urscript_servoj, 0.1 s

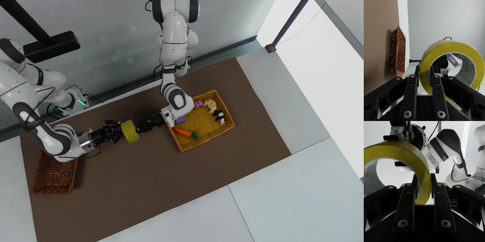R joints 8 -5 5 -137 97 97 47, 424 -42 293, -7 100 -1, -100 -7 0, 21. L joints -24 1 -7 -135 -114 111 51, 467 -9 246, 12 -99 0, 0 0 100, 20. Camera 767 131 1204, -26 11 -96, 38 92 0
servoj([0.1472, -0.0944, 0.0885, -2.3905, 1.6892, 1.6888, 0.8243]) # right
rq_move(193) # right
servoj([-0.4258, 0.0088, -0.1135, -2.3581, -1.9901, 1.9382, 0.8886]) # left
rq_move(196) # left

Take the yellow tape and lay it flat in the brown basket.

servoj([0.1525, -0.0867, 0.0868, -2.3846, 1.6904, 1.6805, 0.8190]) # right
rq_move(255) # right
rq_move(255) # left
